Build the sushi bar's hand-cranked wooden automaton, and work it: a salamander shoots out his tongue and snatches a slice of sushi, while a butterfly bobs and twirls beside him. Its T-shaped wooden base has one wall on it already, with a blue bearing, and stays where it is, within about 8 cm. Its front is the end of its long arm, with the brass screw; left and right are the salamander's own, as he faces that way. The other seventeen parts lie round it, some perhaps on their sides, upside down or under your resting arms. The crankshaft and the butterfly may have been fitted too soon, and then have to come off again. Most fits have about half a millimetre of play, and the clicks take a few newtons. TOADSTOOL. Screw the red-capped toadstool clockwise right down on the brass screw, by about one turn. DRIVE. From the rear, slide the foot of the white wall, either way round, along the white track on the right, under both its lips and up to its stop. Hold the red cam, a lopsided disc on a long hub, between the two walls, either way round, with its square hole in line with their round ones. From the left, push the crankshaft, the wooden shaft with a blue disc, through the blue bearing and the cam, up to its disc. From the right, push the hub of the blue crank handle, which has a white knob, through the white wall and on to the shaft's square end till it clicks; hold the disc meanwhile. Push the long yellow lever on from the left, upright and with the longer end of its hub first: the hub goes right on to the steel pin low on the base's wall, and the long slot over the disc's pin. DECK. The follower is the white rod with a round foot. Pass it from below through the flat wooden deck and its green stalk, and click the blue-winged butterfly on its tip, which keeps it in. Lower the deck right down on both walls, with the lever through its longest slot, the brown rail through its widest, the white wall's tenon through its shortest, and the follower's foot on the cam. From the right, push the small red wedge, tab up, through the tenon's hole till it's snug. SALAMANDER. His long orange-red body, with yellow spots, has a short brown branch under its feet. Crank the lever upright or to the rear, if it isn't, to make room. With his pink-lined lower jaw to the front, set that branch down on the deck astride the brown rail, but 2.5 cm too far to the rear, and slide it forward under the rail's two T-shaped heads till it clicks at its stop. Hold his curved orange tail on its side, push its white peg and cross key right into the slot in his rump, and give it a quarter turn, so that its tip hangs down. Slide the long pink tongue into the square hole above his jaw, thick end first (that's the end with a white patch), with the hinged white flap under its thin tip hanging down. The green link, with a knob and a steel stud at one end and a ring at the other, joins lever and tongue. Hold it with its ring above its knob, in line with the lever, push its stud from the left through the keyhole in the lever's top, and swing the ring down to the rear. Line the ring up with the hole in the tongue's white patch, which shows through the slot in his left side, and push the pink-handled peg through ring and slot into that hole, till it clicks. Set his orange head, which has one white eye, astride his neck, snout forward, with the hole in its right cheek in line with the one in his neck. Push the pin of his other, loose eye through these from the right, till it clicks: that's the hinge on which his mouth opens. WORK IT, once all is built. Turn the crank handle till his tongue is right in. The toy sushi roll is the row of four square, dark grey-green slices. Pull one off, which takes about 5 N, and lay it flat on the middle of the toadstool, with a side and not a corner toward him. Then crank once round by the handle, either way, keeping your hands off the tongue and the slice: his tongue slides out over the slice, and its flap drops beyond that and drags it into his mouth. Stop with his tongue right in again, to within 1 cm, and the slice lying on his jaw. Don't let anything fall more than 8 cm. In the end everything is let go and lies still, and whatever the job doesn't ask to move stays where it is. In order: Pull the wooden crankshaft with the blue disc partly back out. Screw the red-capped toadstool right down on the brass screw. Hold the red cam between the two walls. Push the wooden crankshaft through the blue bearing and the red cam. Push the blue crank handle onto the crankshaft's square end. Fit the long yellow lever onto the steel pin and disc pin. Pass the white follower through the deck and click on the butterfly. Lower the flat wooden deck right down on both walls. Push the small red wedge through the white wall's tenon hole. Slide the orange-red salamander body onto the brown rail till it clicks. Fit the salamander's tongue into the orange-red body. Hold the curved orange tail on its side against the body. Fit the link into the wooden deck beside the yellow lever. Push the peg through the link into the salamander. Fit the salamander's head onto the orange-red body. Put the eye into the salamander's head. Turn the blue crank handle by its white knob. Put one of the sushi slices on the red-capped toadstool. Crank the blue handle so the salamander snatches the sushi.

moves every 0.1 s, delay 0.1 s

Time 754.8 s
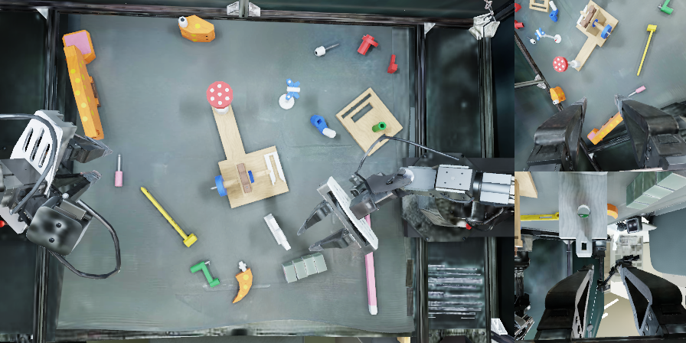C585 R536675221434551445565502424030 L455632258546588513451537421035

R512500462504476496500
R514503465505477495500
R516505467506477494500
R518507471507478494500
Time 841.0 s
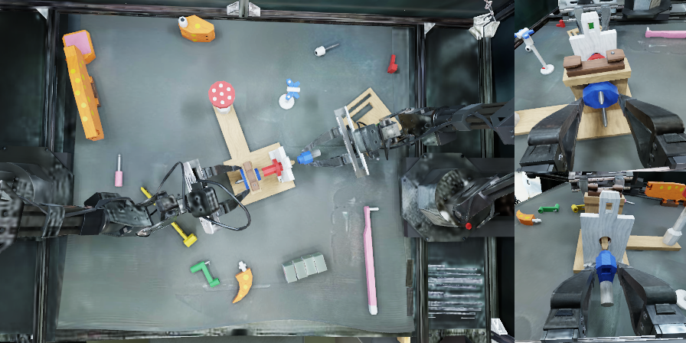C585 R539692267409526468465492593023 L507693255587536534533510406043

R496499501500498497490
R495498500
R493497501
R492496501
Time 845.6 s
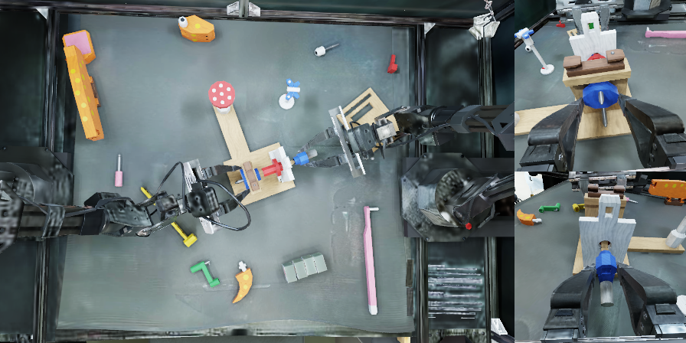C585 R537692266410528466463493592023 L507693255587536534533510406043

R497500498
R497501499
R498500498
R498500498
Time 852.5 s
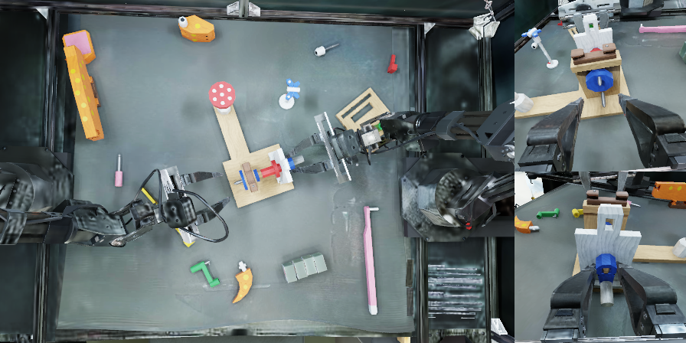C585 R529692263410528465462494593023 L496688252585542533529516406029

L486506528502504518500
L483514526501506518500
L481517524501507519500
L477520521501509519500
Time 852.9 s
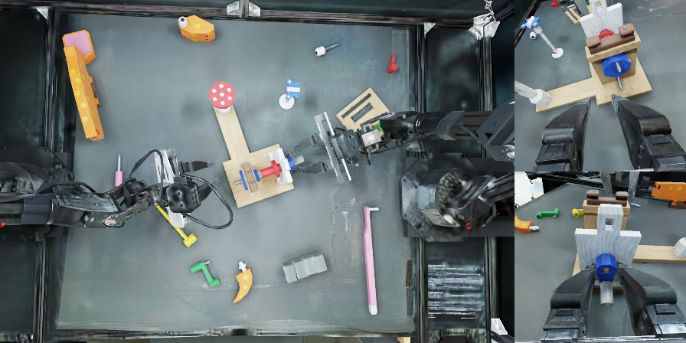C585 R529692263410528465462494593023 L490691260576559528515525404026

L475521518499511518500
L473520516498512517500
L471519514497513517500
L469518510496514516500
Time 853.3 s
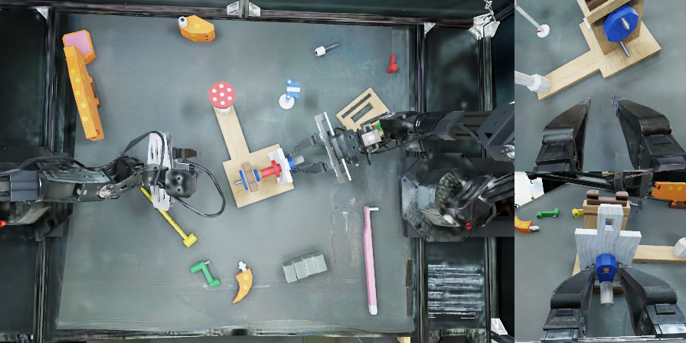C585 R529692263410528465462494593023 L481697265565574515494526404026

L468517508495514514500
L466515504494516513500
L465513501491515511500
L465509498490516509500
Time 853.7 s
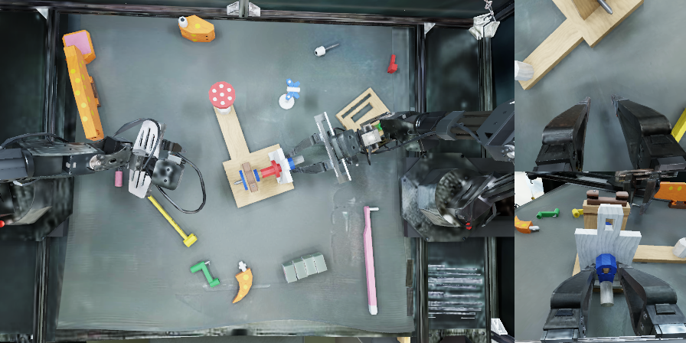C585 R529692263410528465462494593023 L470702266554584498468518407026

L465506494489516507500
L466503491488516504500
L467500487487517502500
L470495484486516499500
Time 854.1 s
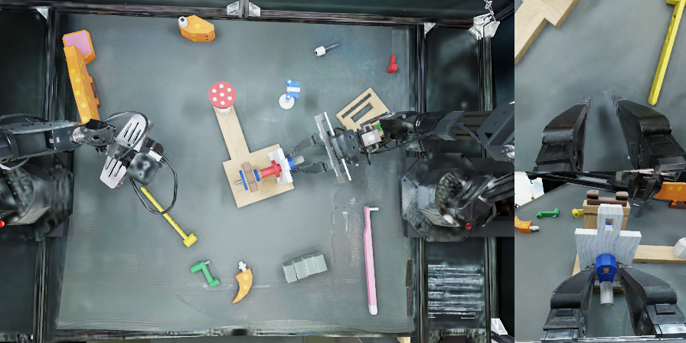C585 R529692263410528465462494592023 L458703263547585477447507416026

L473492483486515497500
L482494488489510498500
L486494488490508497500
L487493487491508496500
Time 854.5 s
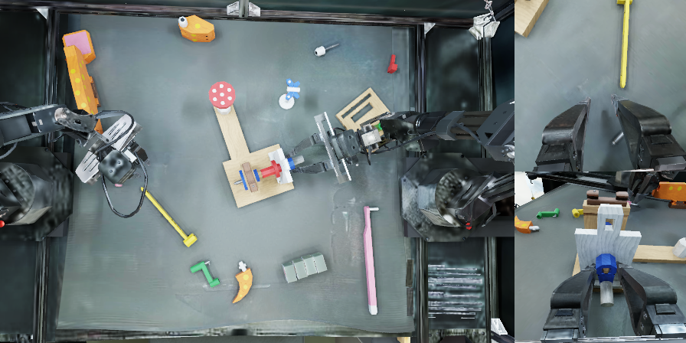C585 R529692263410528465462494592023 L451700258545580460433501426026

L488492488491507495500
L491494492492504497500
L497498492493502498500
L499502491494501498500
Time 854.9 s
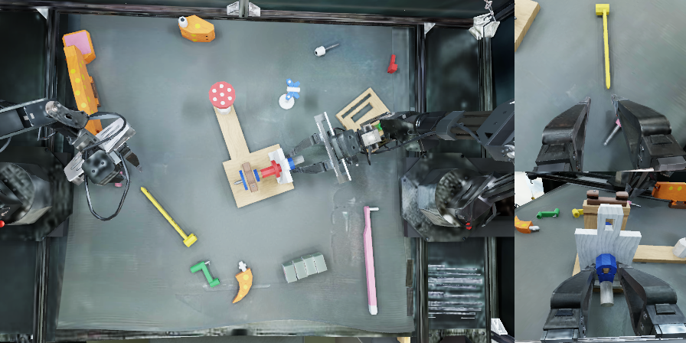C585 R529692263410528465462494592023 L448697255546575452427500432026

L500504489495501499500
L500505490495501499500
L501505489495501499500
L501505489495501499500
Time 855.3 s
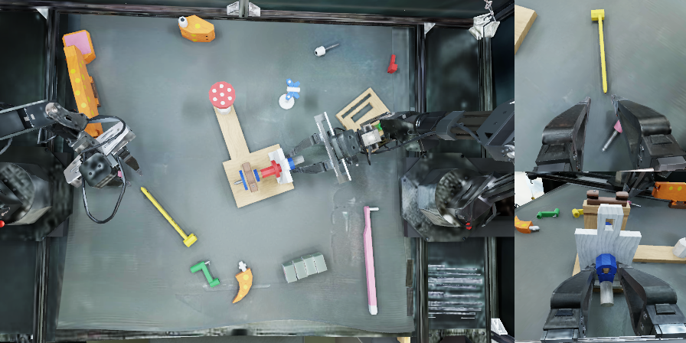C585 R529692263410528465462494592023 L448698253547572449426502433026

L501504491495501500500
L500503494495500501500
L500502495496500501500
L500501496496499501500
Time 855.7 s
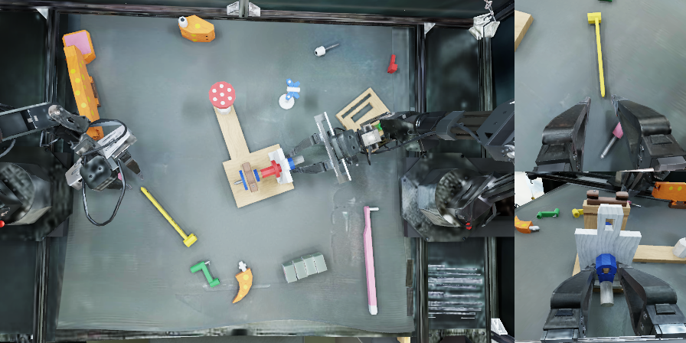C585 R529692263410528465462494592023 L449699252547571448425501434026

L500501496496499501500
L500501496496500501500
L500501497
hold
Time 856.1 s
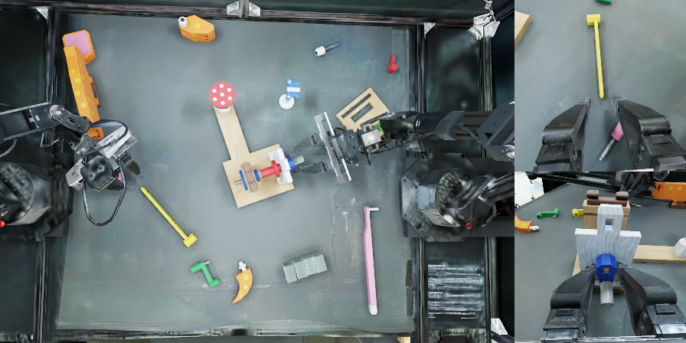C585 R529692263410528465462494592023 L448699251546570446425499434026

hold
hold
hold
L505508495499499501500
L510517489497499502500
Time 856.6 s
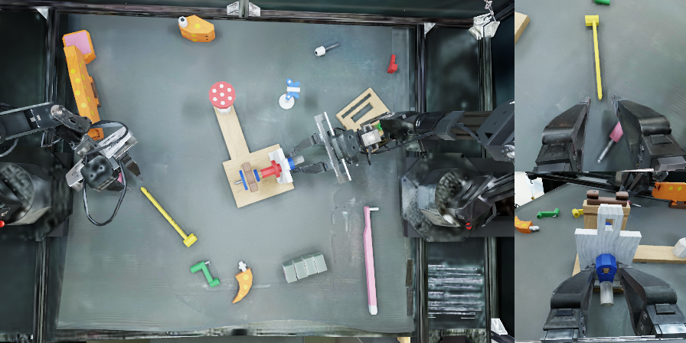C585 R529692263410528465462494592023 L449700250547570445426497433026

L512522484
L512522483
L509518486
L506514488
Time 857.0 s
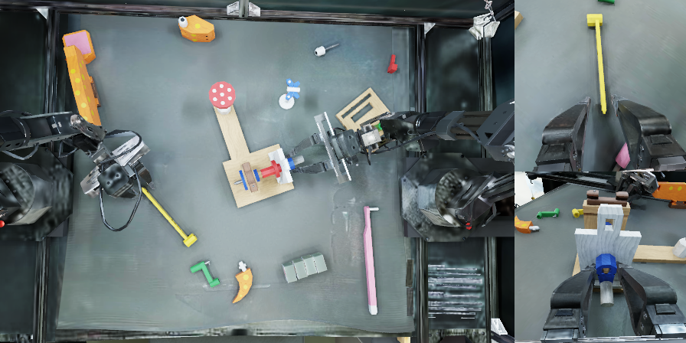C585 R529692263410528465462494592023 L454707245546569444426496433026

L502508493500500501474
L499504495500501501474
L497502497500501501488
L497502498
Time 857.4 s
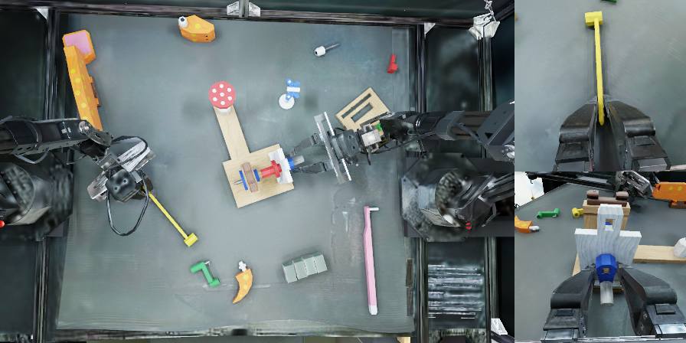C585 R529692263410528465462494592023 L455709244546569444426495433005

L497502498
L498502498
L497491498
L497479498
L499469499
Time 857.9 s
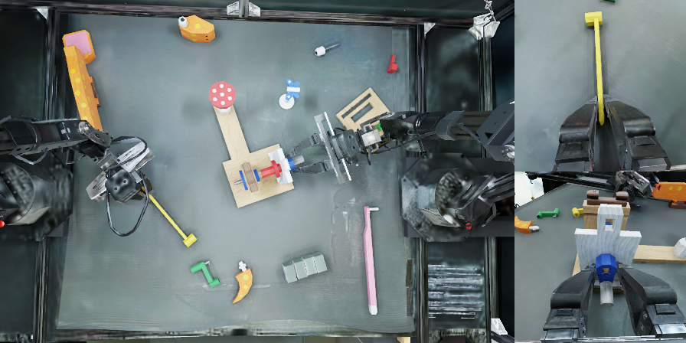C585 R529692263410528465462494592023 L454707243544570443426493433005

L502465501
L504475503502500497496
L505486503502500497496
L505493503
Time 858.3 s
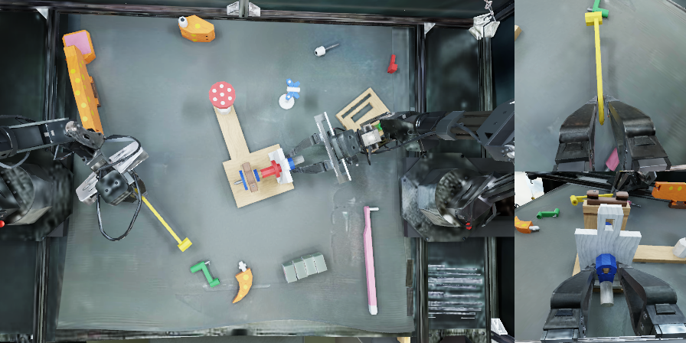C585 R529692263410528465462494592023 L453699243544570443425493434005

L505495503
L505495503
L505494503
L505496503
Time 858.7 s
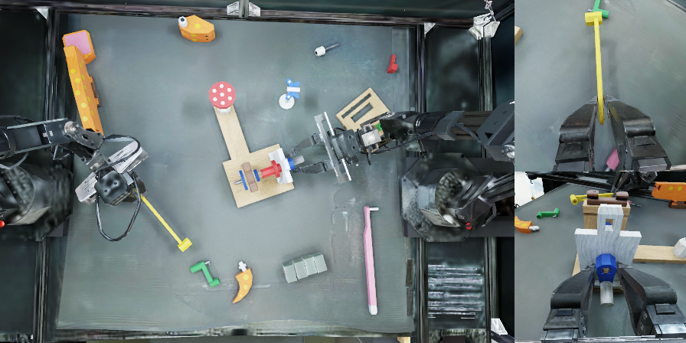C585 R529692263410528465462494592023 L454699243545570444426494434005

L503497502
L502498501
hold
hold
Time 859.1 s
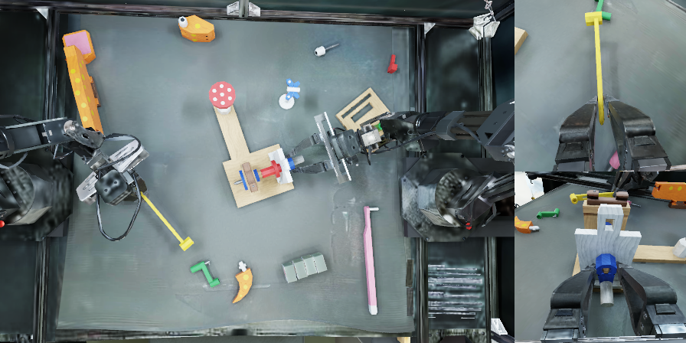C585 R529692263410528465462494592023 L454698244545570444426495433005

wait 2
L504492494499508502496
L508485487497516503496
L507482484498522506496
L504483484499523508496
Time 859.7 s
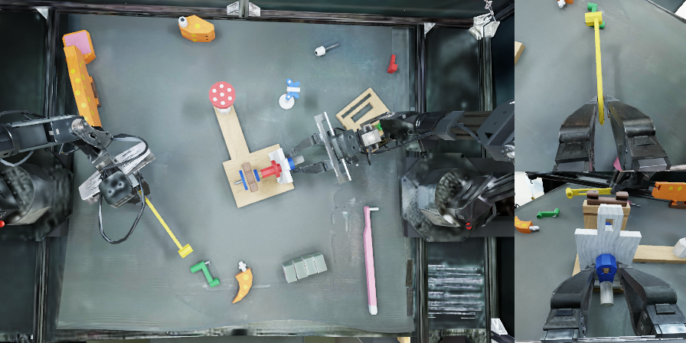C585 R529692263410528465462494592023 L457693240535569437417491445005

L501485489502522510496
L499486491504522511496
L498487496506520512496
L498488499508519513496
